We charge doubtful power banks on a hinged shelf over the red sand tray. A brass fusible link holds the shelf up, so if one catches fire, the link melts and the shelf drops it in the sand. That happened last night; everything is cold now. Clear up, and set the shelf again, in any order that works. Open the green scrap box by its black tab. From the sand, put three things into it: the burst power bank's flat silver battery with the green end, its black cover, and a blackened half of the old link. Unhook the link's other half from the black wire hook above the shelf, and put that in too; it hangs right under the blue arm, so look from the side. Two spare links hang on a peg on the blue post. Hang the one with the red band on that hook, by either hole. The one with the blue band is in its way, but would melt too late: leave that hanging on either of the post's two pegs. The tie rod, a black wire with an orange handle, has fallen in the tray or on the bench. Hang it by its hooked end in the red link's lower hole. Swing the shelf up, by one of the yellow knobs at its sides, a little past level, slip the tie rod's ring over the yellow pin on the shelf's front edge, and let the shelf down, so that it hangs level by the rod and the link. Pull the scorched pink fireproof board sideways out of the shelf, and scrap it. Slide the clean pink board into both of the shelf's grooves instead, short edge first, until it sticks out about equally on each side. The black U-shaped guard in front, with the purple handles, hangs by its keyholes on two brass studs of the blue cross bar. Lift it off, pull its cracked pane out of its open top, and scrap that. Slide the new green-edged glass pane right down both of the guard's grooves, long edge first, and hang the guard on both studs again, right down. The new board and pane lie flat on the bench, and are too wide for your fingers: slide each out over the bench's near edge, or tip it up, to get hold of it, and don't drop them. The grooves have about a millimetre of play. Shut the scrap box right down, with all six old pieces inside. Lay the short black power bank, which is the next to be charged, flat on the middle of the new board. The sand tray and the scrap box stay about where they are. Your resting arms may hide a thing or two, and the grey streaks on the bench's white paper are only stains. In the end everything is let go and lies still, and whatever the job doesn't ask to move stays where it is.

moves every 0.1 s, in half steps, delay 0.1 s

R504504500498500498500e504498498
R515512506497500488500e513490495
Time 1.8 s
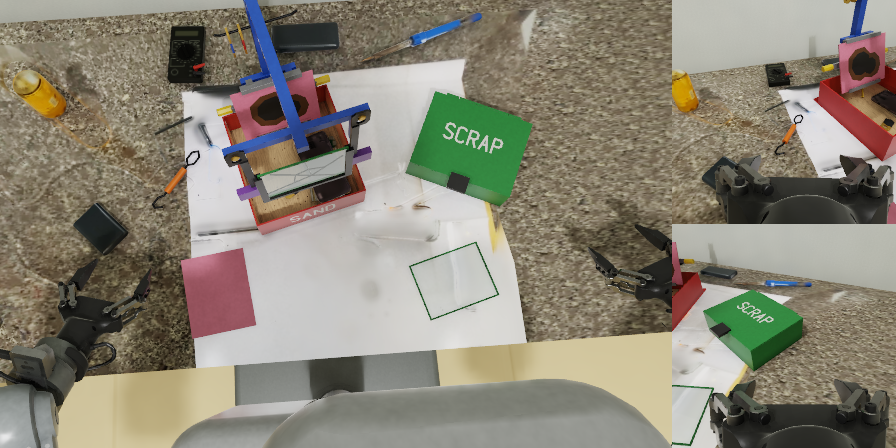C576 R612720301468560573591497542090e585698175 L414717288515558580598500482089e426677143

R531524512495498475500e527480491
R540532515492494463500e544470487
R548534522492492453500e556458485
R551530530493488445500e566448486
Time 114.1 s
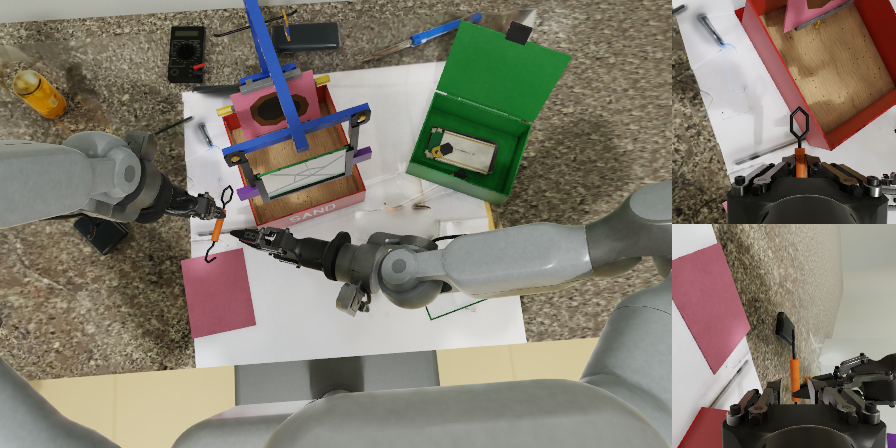C576 R456729302410533528469406512031e606660286 L449733312535593507592467482011e402585272

R487504494504498500500
R489504495
R493504493
R497502496
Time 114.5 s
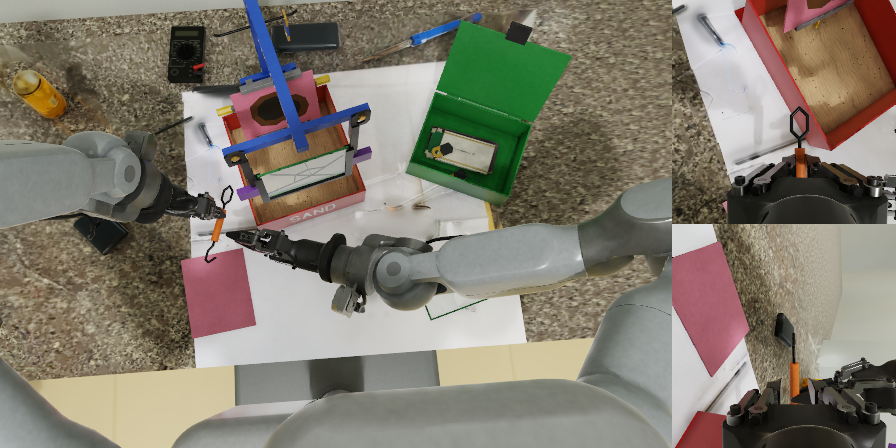C576 R454729301410533528469406510031e604661287 L449733312535593507592467482011e402585272

hold
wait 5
R487504505500500498500
R475508507
R469508508498498498495
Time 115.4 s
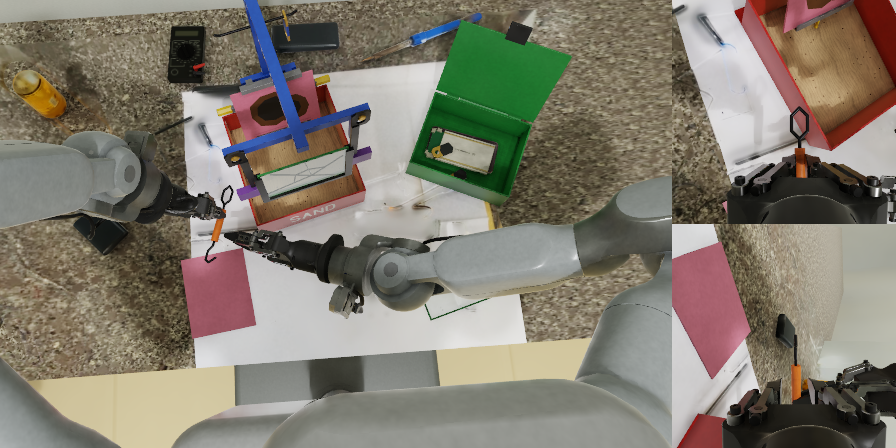C576 R453730302410533528468406510031e603662288 L449733312535593507592467482011e402585272

R473508507498498498495
R479504508
R487500505
R491502505500500498500
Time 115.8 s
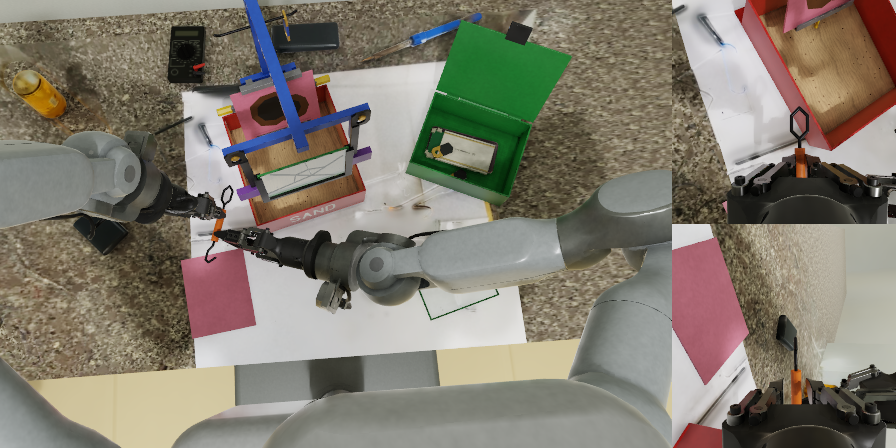C576 R448732303410534526467406510027e598663290 L449733312535593507592467482011e402585272

R491504505
R489502507
R489500507
R489502505498500498500
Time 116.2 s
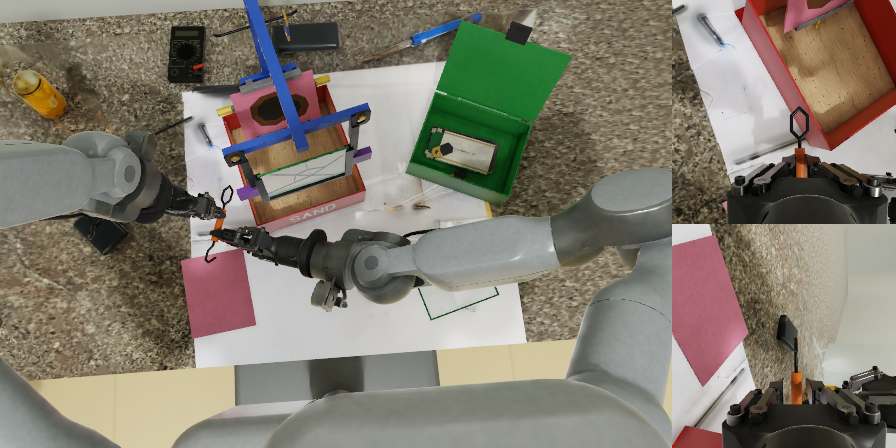C576 R446732303410535526466406510027e597664291 L449733312535593507592467482011e402585272

R492502503
R491500505
R495498505
R498498504
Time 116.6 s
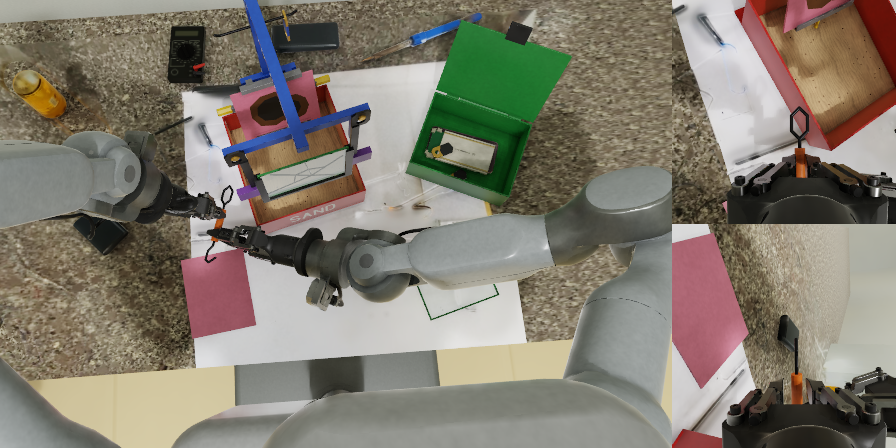C576 R445733304410536526466407510027e595664292 L449733312535593507592467482011e402585272

R500498502500500500473
R500498502500500500473
R500498502500500500483
R500500502500500498489
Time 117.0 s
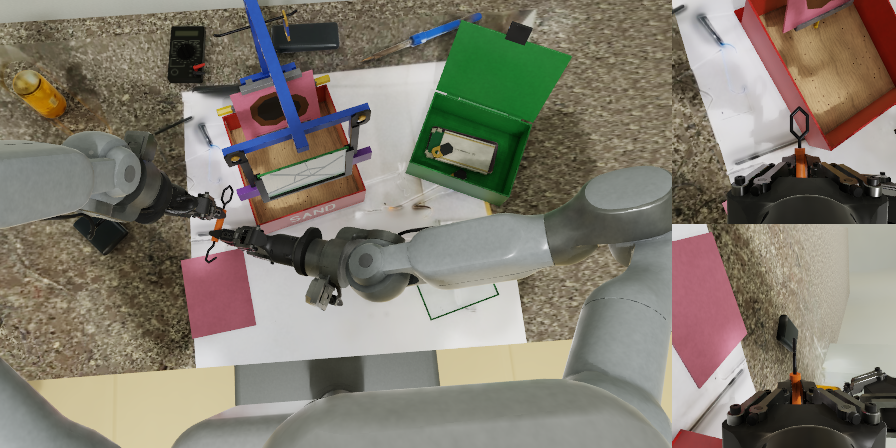C576 R445733304410536526466407510011e595664292 L449733312535593507592466482011e402585272

R500500502500500498489
R500500502500500500489
hold
hold
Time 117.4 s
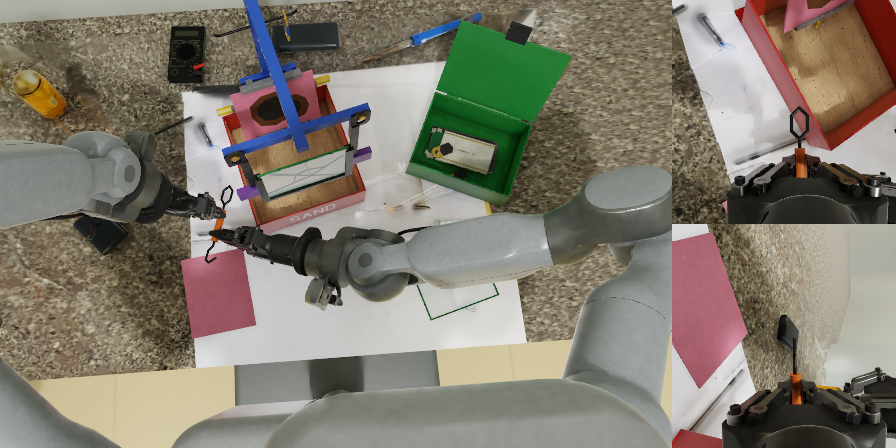C576 R445733304410536526465407510011e595664292 L449733312535593507592467482011e402585272

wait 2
L500502500500502500520
L500502500500502500520
L500500500500500500517
L500500500500500500505
hold
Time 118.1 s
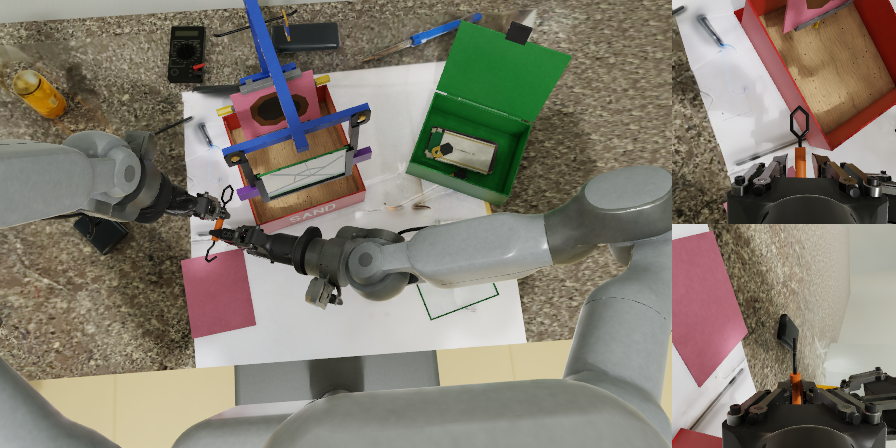C576 R445733304410536526465407510011e595664292 L449733312535593507592467481029e402585271

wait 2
L490472499
L478444497502502500500
L482452502
R530494504492502499490 L489478505508504501500
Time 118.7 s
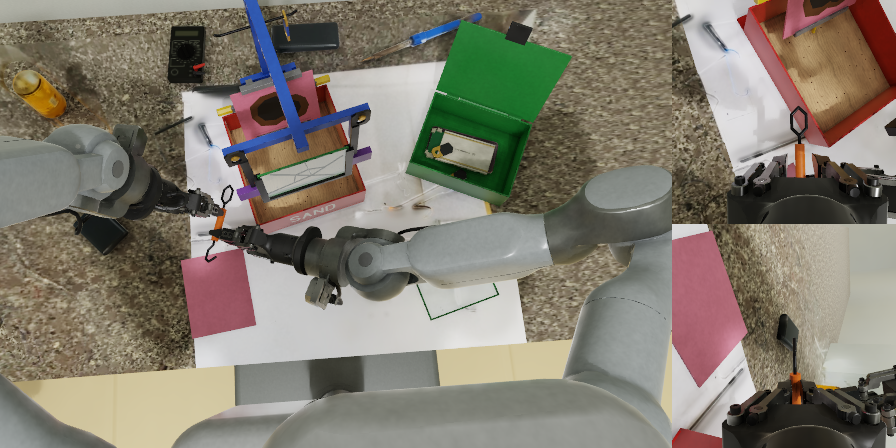C576 R445733304410536526465407510011e597663291 L446726313535593508592467480029e401581267

R559490511486504498490 L495492507512508501500
R580488524484508498490 L495492511516510502500
R558490523490508499490 L497494508510506501500
R556490519490506497490 L497498510512508503500
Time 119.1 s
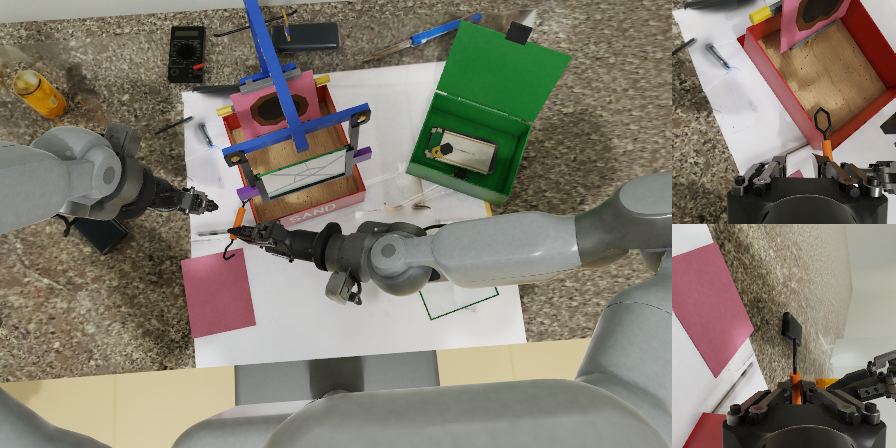C576 R454731305411539525466408520011e604660288 L445724314534593514591470472029e399579264

R565488516486504498490 L498502518518512504500
R578484525486508498490 L498504518520512504500e477512487
R558490523492508497490 L499502510512508503500e475512487
R556488519490506497490 L503502508512508501500
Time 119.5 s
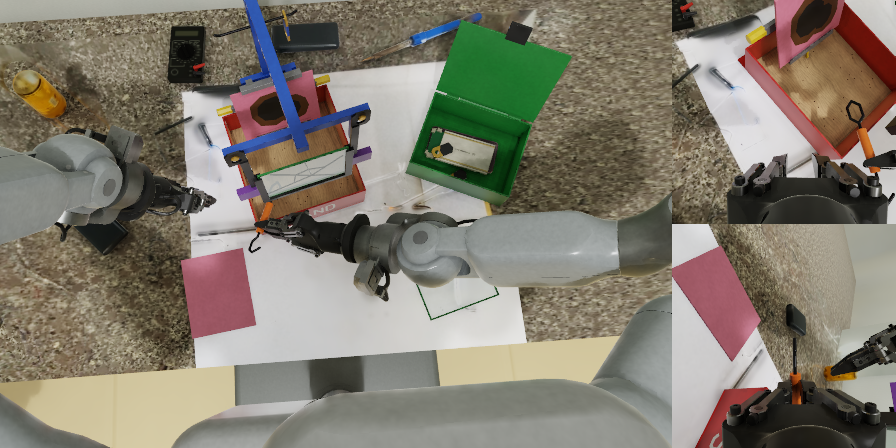C576 R466729307413542524465411530011e614654282 L444724318533592522590477462029e397579263

R565488516486504498490 L500502516518512502500
R579486528486506496490 L498506516520514504500
R558490523492506497490e534462472 L497506508512508503500
R556488523492506497490e530464471 L499504506512508501500
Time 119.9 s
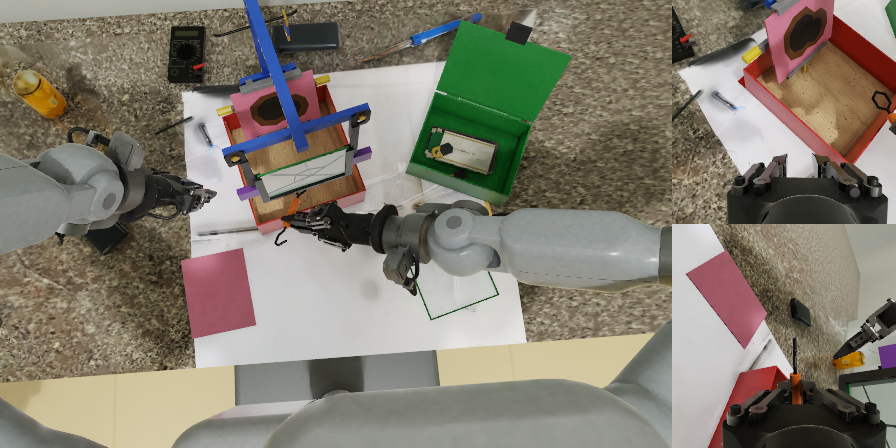C576 R477728309414546522465415539011e622648275 L444724321533590530587485452029e395581262

R564488518486504496490 L498504514516512504500
R579488528487506494490 L496506516518512504500e480518496
R557490525493506495490 L499506510512508503500e481518494
R557492527493506495490 L501504510512508501500
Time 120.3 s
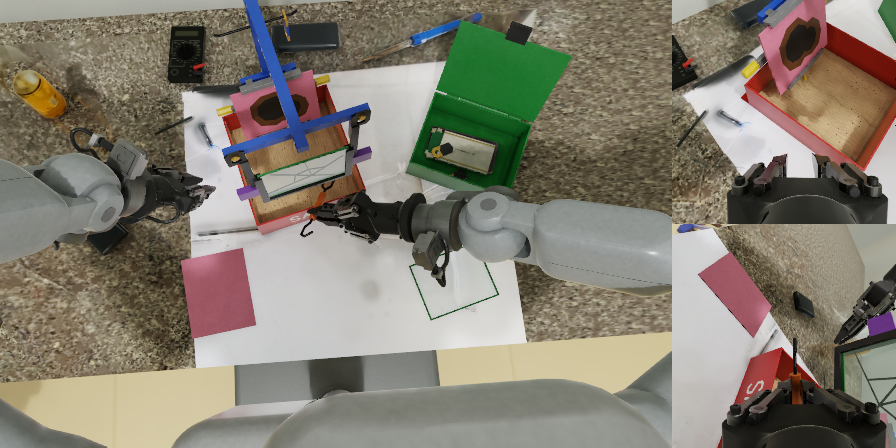C576 R489726312415549520464420547011e628641269 L444725324532587537583493444029e394582262

R564490524487504494490 L502502516518512502500
R578490536487508494490 L498506516520512504500
R555490531493506495490 L497506506512508503500
R555492531493506495490 L499504508512510501500e484516496
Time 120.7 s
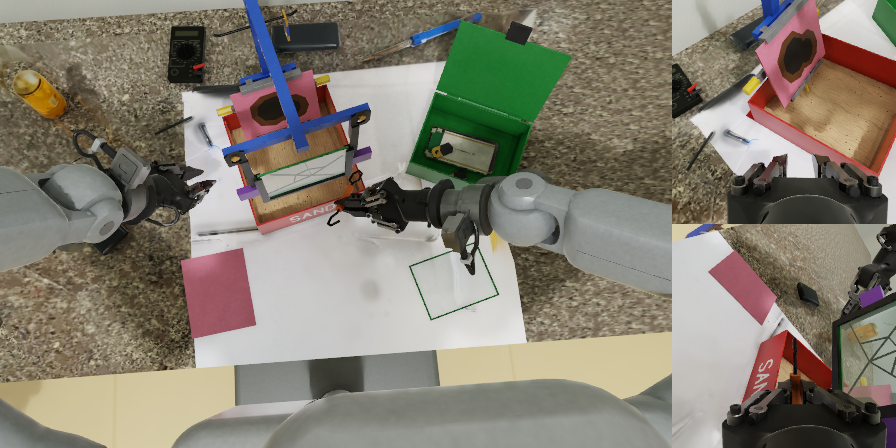C576 R500724315418554517463426556011e632637262 L444725328534583545578502438029e392585262

R561490530489504495490 L498504516518512502500e480520496
R576490541487508490490 L496506518518512504500
R554490533493506493490 L497504510512508503500
R550488532493506495490 L497504512514508504500
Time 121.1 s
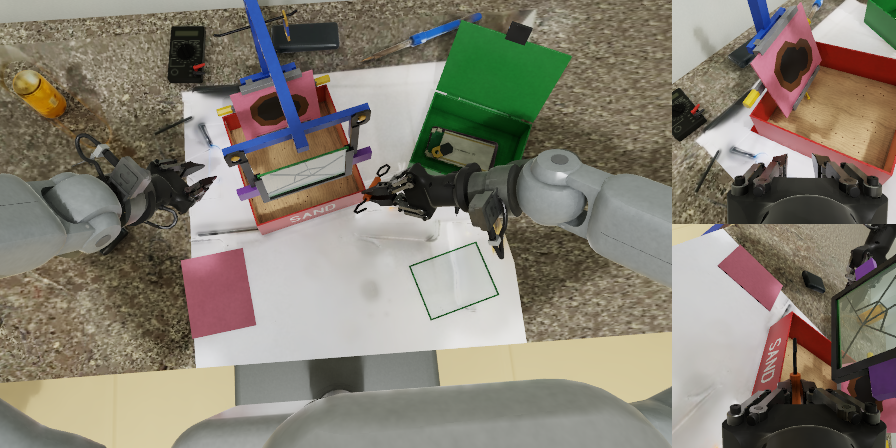C576 R513723320421559515462433564011e635635257 L444725331536578551572512431029e389588262

R560492533487506494490 L496504516518512504500e484524498
R569488545487506492490 L496506516520514504500e480528498
R555482559484510496490 L495504526524514503500
R542478572480512498490 L497506528528518505500
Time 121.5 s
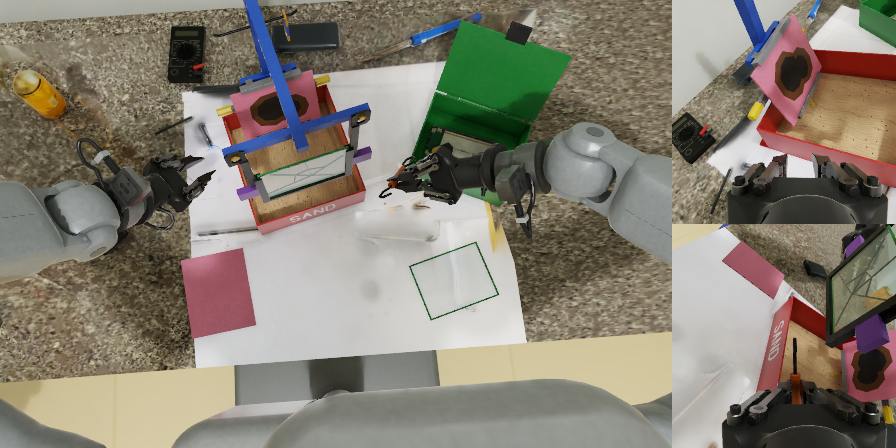C576 R523722325423563511462442572011e636633256 L444725334539572558565523427029e388591262

R522484553486508498490e486484533 L492508517518512504500
R495484556490506501490 L494508513514510504500e484526498
R479484560485508504490 L496502520520512504500e480530496
R476482568485510504490 L494504519520512504500
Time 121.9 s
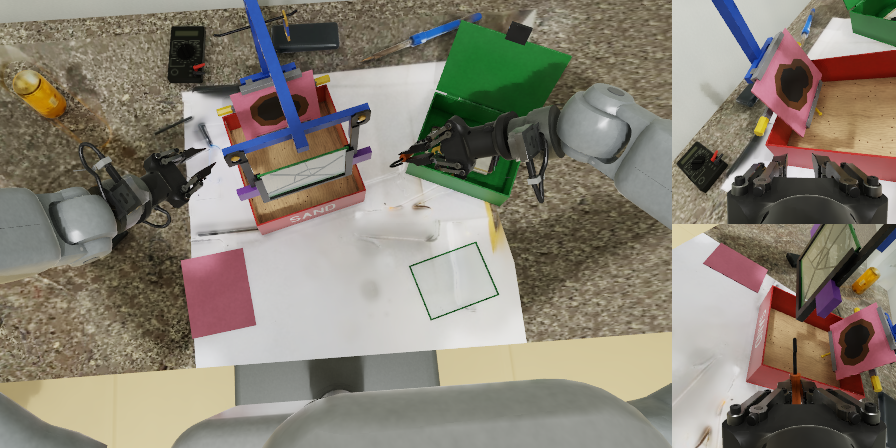C576 R525719336423564508468451581011e633631262 L443726338543564563556536425029e386596264

R463480558484510502490 L496504520520514504500
R451478553482508502490 L495504522522514505500
R446476546485506504490 L494506519520512504500e488534503
R442476531486506502490 L494506519520512504500e486536500
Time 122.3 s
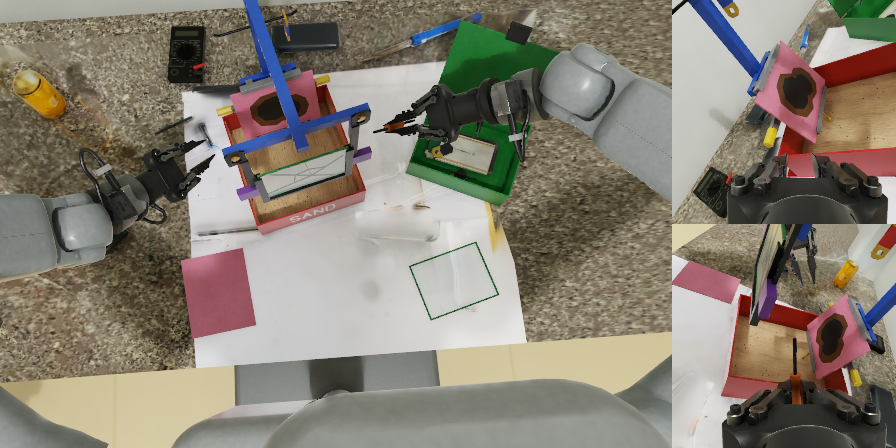C576 R518715347422562506475461589011e626630273 L443726342548556568546549426029e385601265

R434478514482504500490 L493504523522514503500
R431474508484500500490 L495504522522514503500
R429470504486500500490 L491506521520512504500
R428472495484500500490 L494506519520512504500
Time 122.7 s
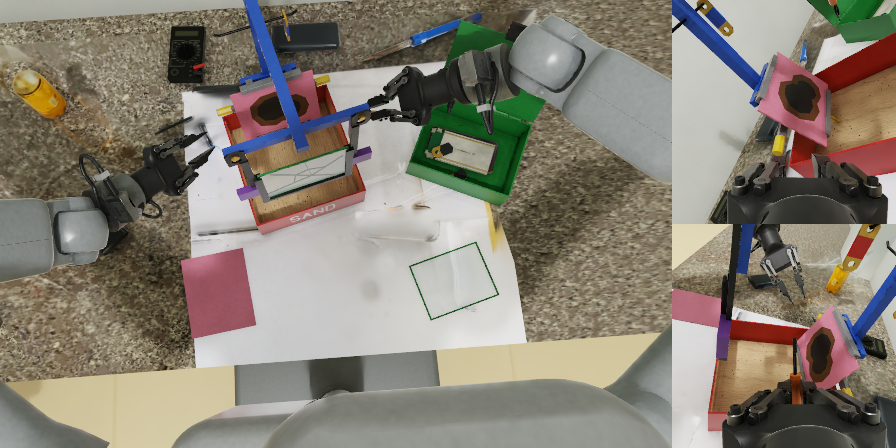C576 R506711350422562501479472594011e619629282 L443727346554546570537561430029e383608266

R425472491484500500490 L494504519520512504500e488536499
R448480496492498499490 L494504513512508503500e487528492
R448478494492498499490 L492502517514506504500
R440476493486500500490 L496502520518512504500
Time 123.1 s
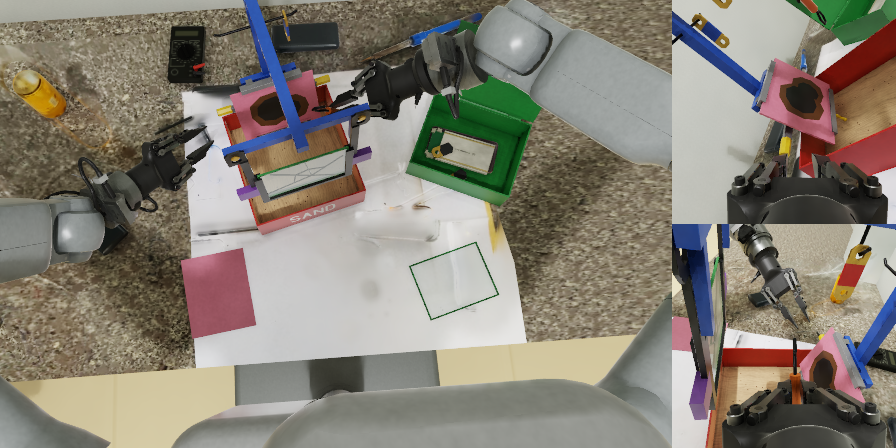C576 R494707348422562495480482596011e612628288 L443727349558540571530570436029e382614267

R425470489484500500490 L494506517520514504500
R446480494490500499490e462484528 L494504515514508504500
R446478496490498499490e460484527 L494506515514508504505e492530497
R446480499488500499490 L498502518518512504505e492536497
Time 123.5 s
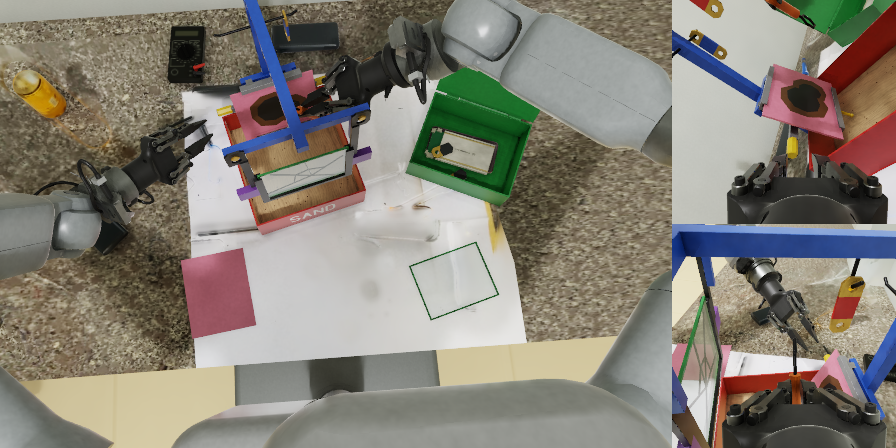C576 R482702346422561489481493598011e604627294 L443727352564532569522579443030e382619268

R440478497488500501490 L490504519518510502500
R456484495492500501490 L494502515512508501500
R478492511 L495504507
R491498525 L498500504
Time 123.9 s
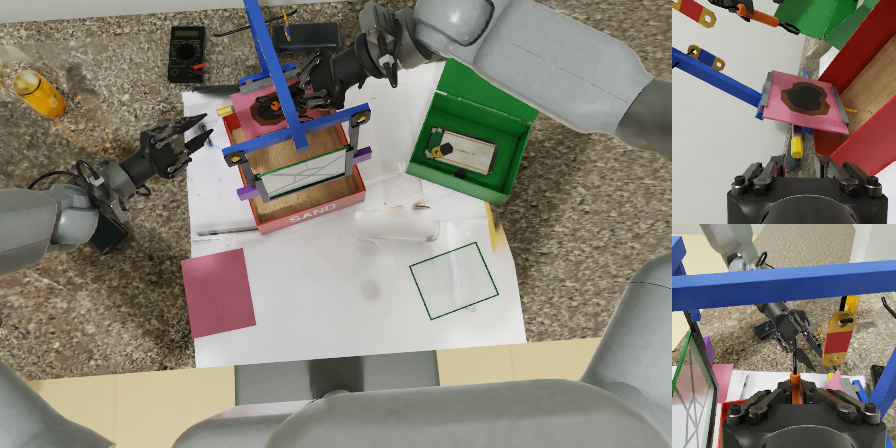C576 R474699346422560486481499598011e598626297 L442728354568528568518584449034e382624269

R494500530
R496500516 Le491506489
R497500512 Le489508489
R499500512
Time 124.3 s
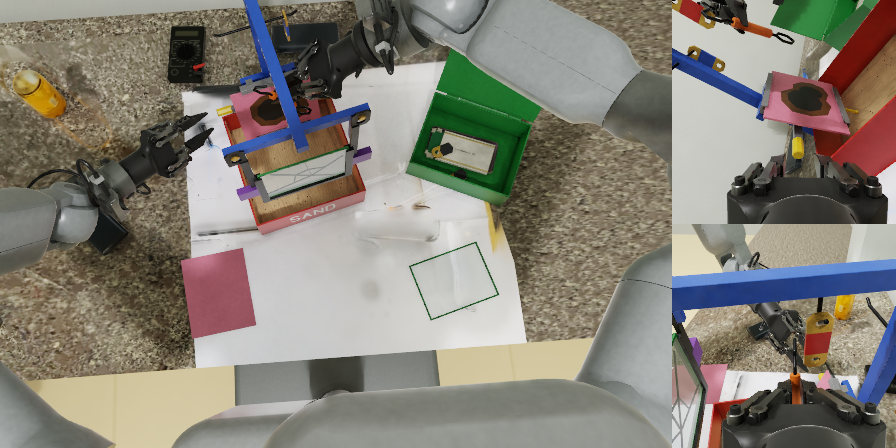C576 R473699350422560486481499598011e595626299 L442728354568527568518584449034e381625268

R498500514
R499500512
R497500512
R497500510
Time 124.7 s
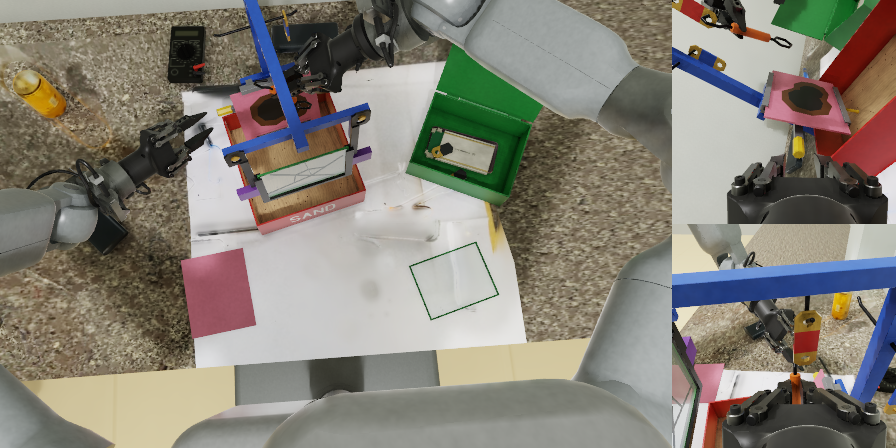C576 R473699353422560486481499598011e594627300 L442728354568527568518584449034e381625267

R497500510
R497500508
R498500504 Le493506491
Le493506491
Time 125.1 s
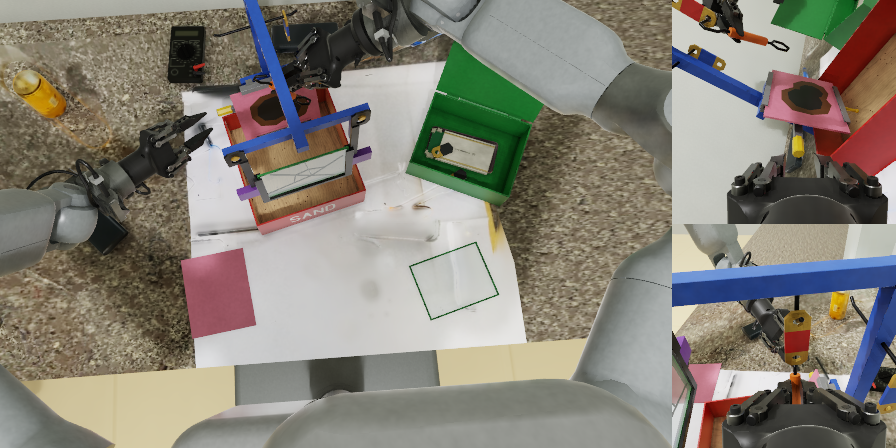C576 R473699355422560486481499598011e593627301 L442728354568527568517584449034e380625267

hold
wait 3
R504498500
R508496503500502502490
R517498506499502508490
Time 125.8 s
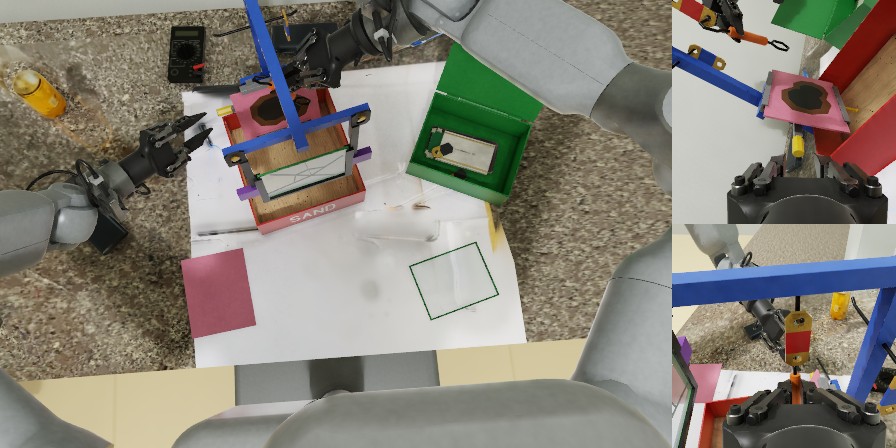C576 R473699354421560485481499598011e593627301 L442728354568527568518584449034e380626266

R525502507499502512490
R521510507494502517490
R511510505493502523490
R504512502493502525490
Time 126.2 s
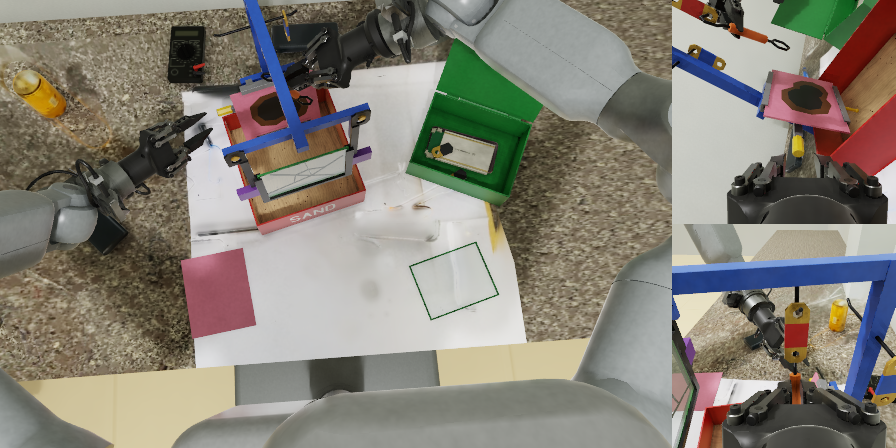C576 R475698355415551484481498598011e595632299 L442728354568527568518584449034e380626266

R500512500493502525490
R498510500493502525490
R496510500493502525490
R497508494487502525490
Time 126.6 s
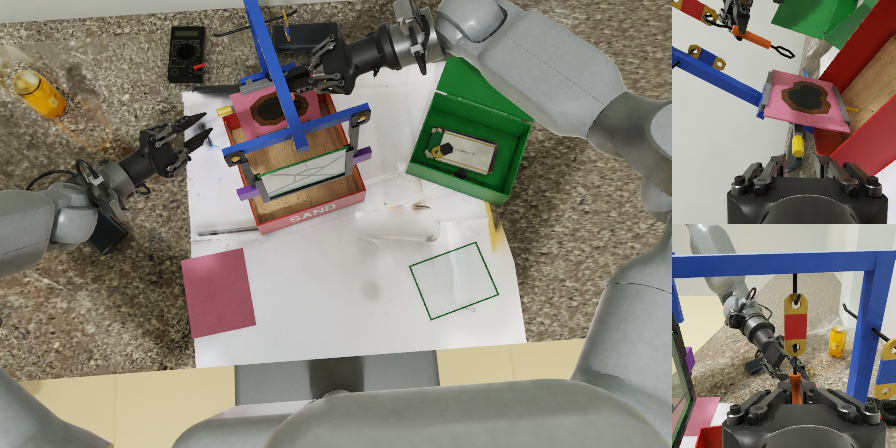C576 R475699355407533483482499598011e596641298 L442728354568527568518584449034e380626266

R496506485479502524490
R496506483475502521490
R496506483476502519490
R498504480473502507490
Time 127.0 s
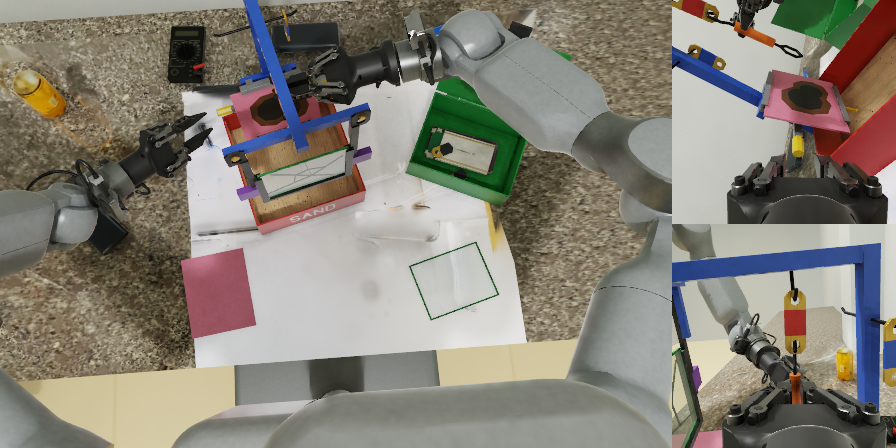C576 R474698352403515481482510598011e595650297 L442728354568527568518584449034e380626266

R505502474470502496490
R509492475469500492490
R515492478469500488490
R515488478471500488490
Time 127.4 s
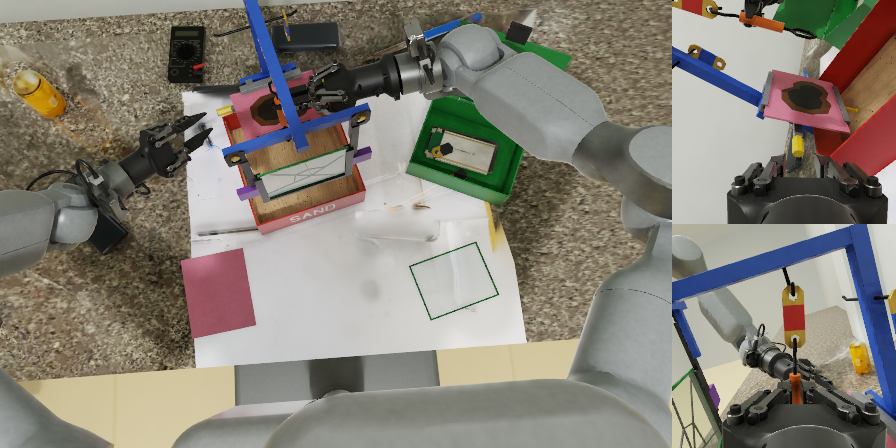C576 R474698347403512478483532593011e596651296 L442728354568527568517584449034e380626266

R513488477471502488490
R509492489483502492490
R509490489483500492490
R510488485475500491490
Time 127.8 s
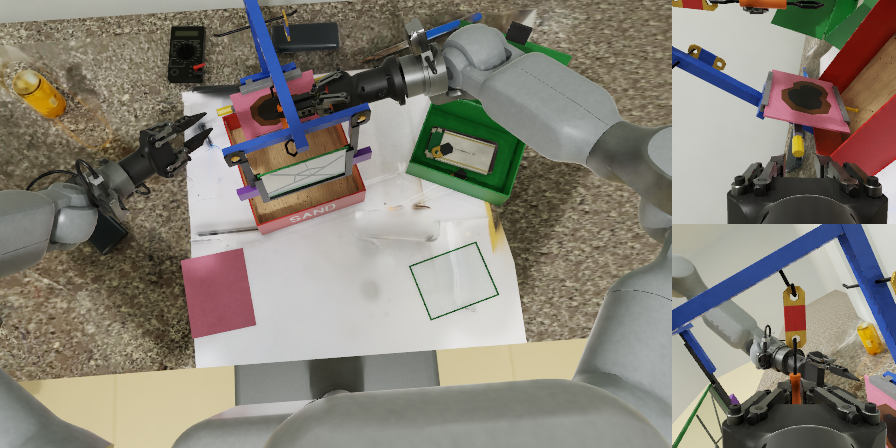C576 R475697343404514476486549586011e600648295 L442728354568527568517584449034e380626266

R512484481471500488490
R512484481471500488490
R509488491485500492490
R504496498
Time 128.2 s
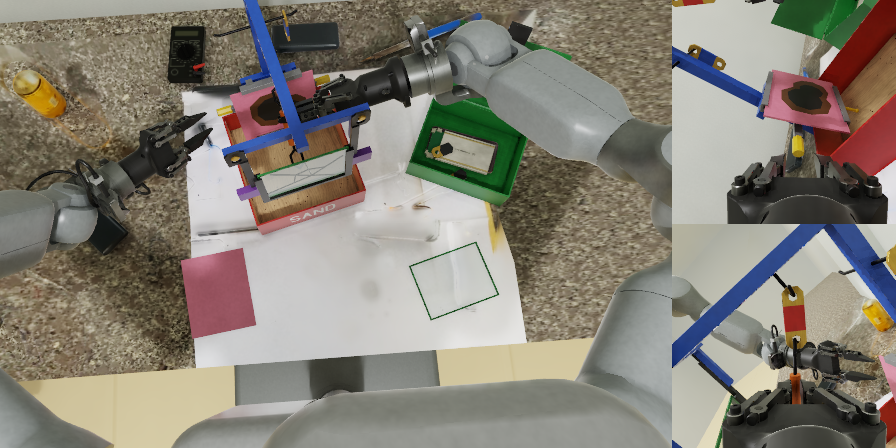C576 R477694339405516473489565575011e601645294 L442728354568527568517584449034e380626266

hold
R504502500
R504502502
R504502502
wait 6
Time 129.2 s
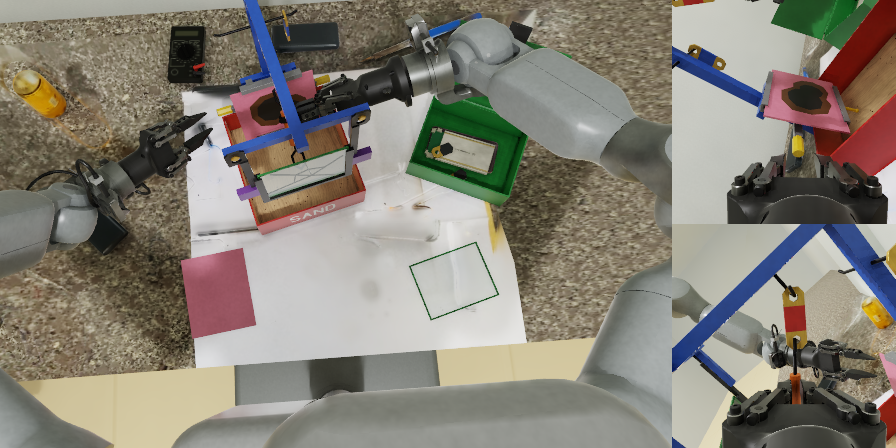C576 R477693339405517473490566575011e602645294 L442728354568527568517584449034e380626267

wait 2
L511504511
L522508521
L527508525500500500495
L525510525500498500495
L521510525500498500493e507520509
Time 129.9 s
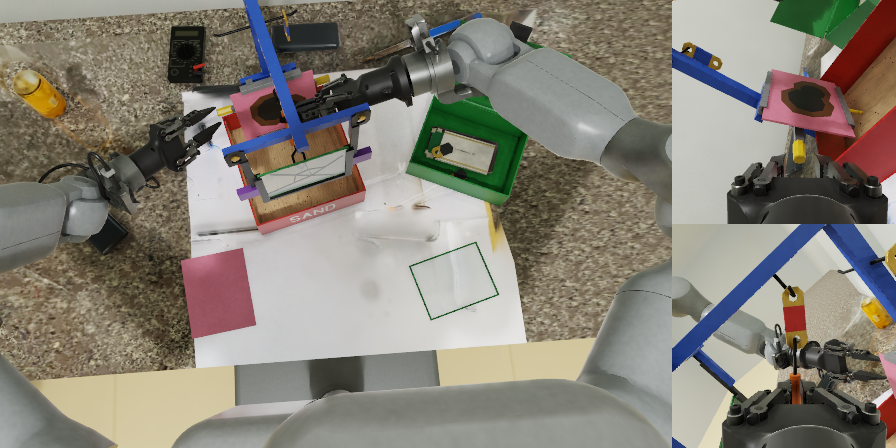C576 R477694339405517473490566575011e602644294 L446729358568527568518584449032e382627270

L522510521e505522507
L510504515
L507502509
L500502504
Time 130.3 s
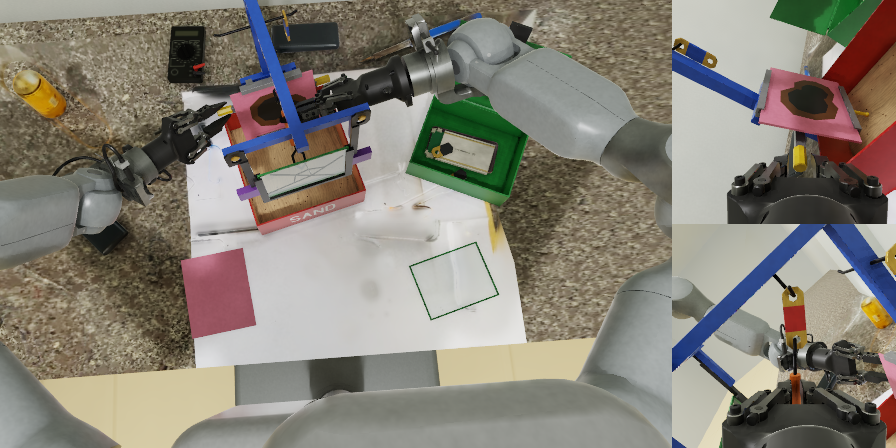C576 R477694339405517473490566575011e602644294 L450730362567527569518584449027e384630271

hold
L498502500500500500484
L500502500500500500484
L500500500500500500488
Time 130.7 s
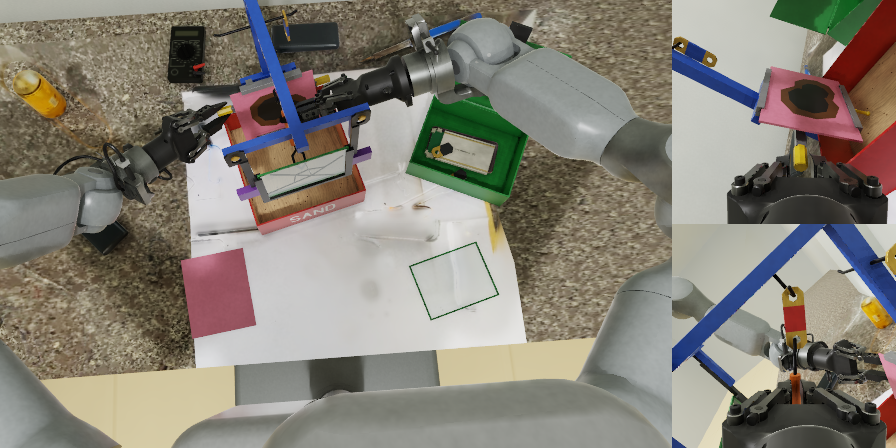C576 R477694339405517473490566575011e602644294 L450731362567527569518584449019e384630272

hold
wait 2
L500500496494500497506
L503500492487500494500
L506500487477500491500
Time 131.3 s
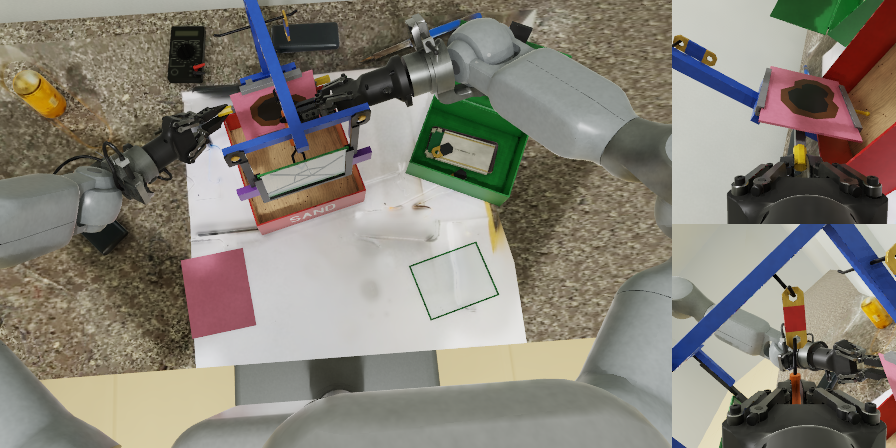C576 R477694339405517473490566575011e602644294 L450731362568529568519582446015e383629271

L506500481471500488500e482488480
L507498479469502488500e479490473
L509496479469502488500
L507494479469500488500
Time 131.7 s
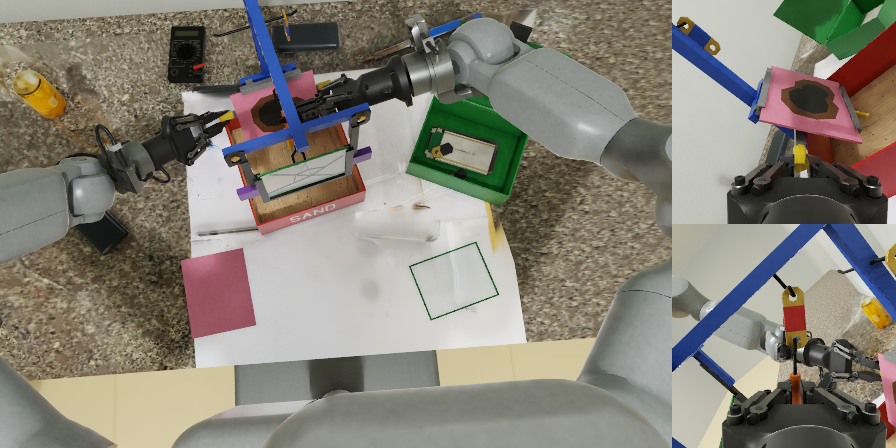C576 R477694339405517473490566575011e602644294 L451731359570537561524568431015e381627268

L507494479467500488500e484494480
L507492479467500488500e481502476
L506492481469500488500
L506490483469500488500
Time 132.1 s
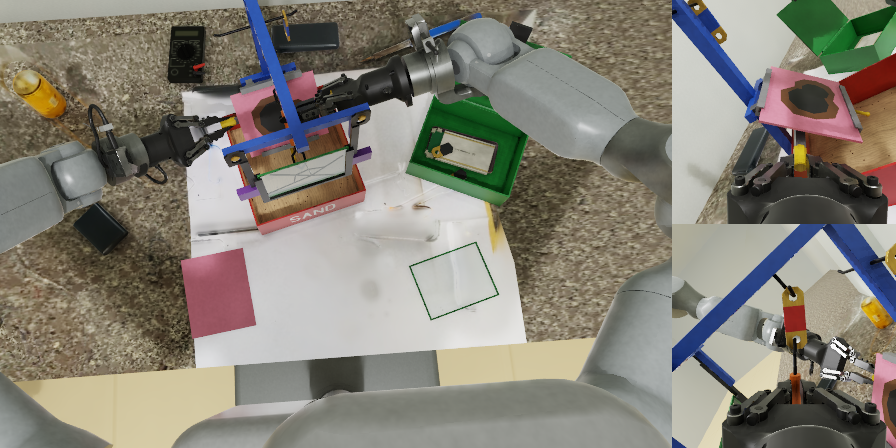C576 R477694339405517473490566575011e602644294 L452729355574545550530545416015e379625265

L504490484469502488500e490506487
L504490484469502488500e488514484
L504488486469500488500
L504488486469500490500
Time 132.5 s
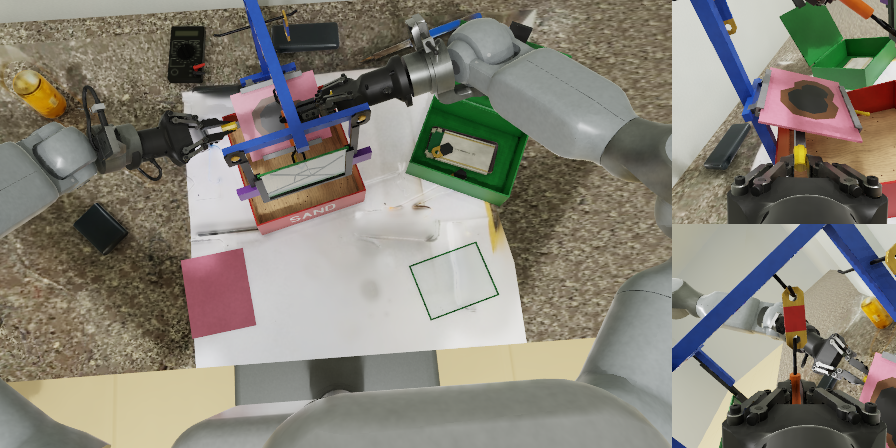C576 R477694339405517473490566575011e602644294 L453727351578548539533522408015e378626264

L503488488467500490500
L503486488467500488500e502510502
L503486490469500488500e502514502
L503484490469500488500
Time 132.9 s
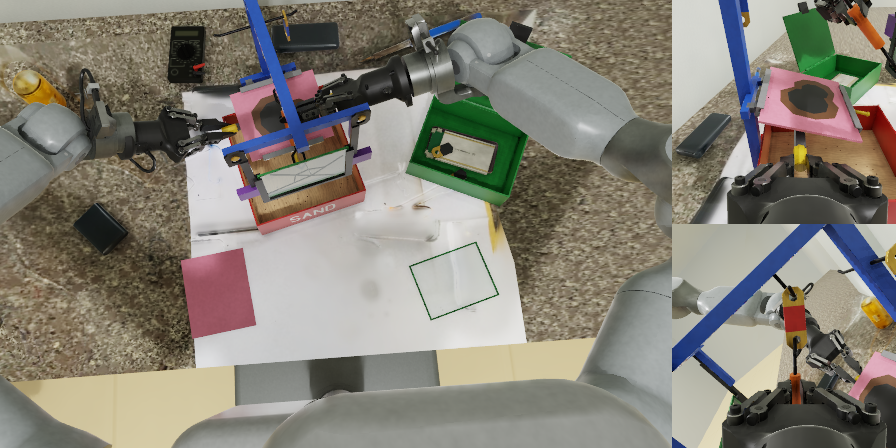C576 R477694339405517473490566575011e602644294 L454724349582550527533497406015e379626265

L501484492469500490500
L501484492469500490500
L501484494469500488500
L501484494469500488500
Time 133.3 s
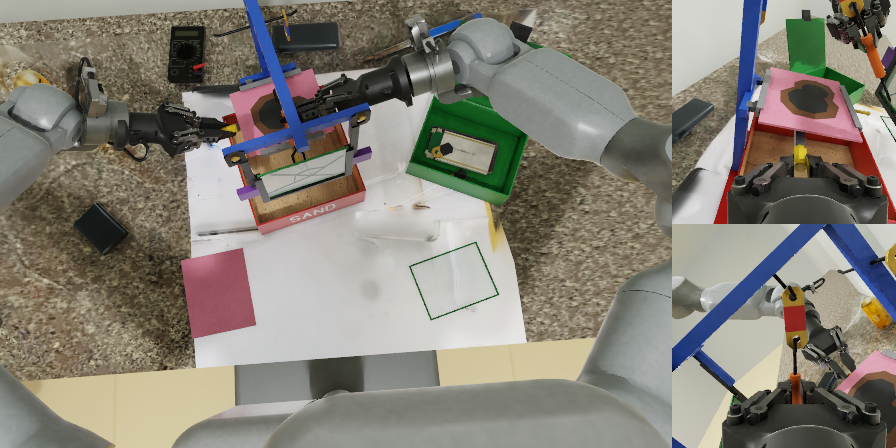C576 R477694339405517473490566575011e602644294 L455720347586548516532472409015e381628268

L500484496469500488500
L500492498481500494500e507520509
Le500514500
hold
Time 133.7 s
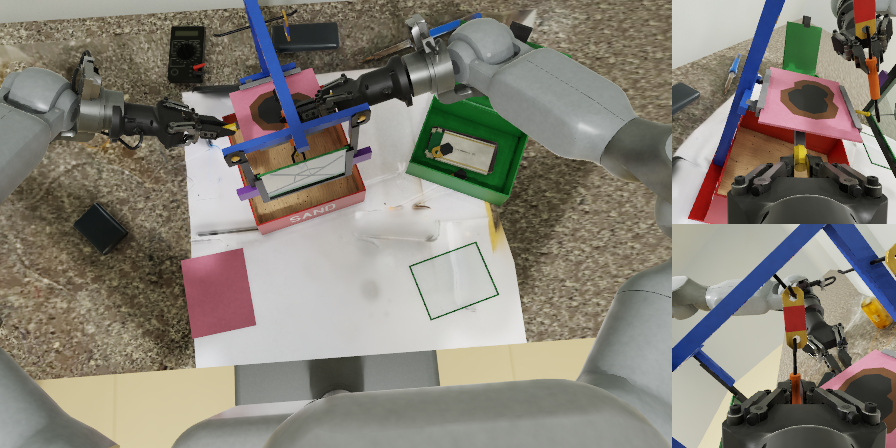C576 R477694339405517473490566575011e602644294 L455718346589545509530459414015e382630270

hold
hold
R498502502506500503490
R497504506509498507490 L498500500
R497506508511498507490
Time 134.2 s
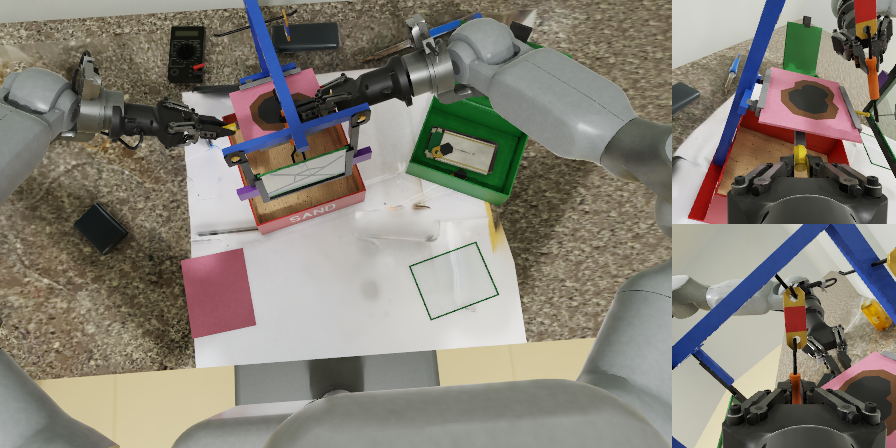C576 R477694340405516473489563577011e602645294 L455718346589545509530458414015e382630270

R493508507511498505490
R494504503510498503490 L498502500504500500500
R493504505510498503490 L498502500506500503500
R493504505509500505490 L498504500508500503500
